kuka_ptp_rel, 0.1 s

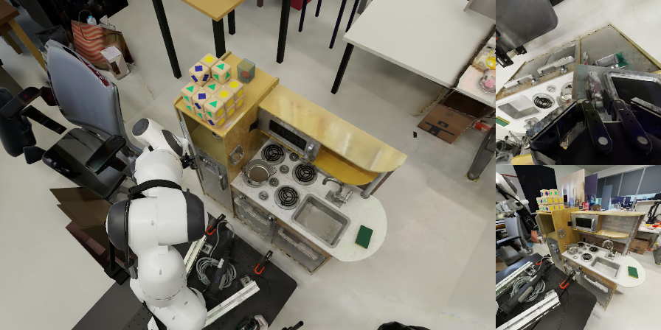R joints 3 12 46 -129 -41 136 98, 408 375 332, 29 -13 -95, 34 94 -2, 21. Camera 90 -229 1515, 35 30 -89, 65 -76 0

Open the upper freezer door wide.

PTP_REL {A1 2.86, A2 2.09, A3 -0.26, A4 2.62, A5 0.01, A6 -3.18, A7 4.91}
GRIP(0.0)
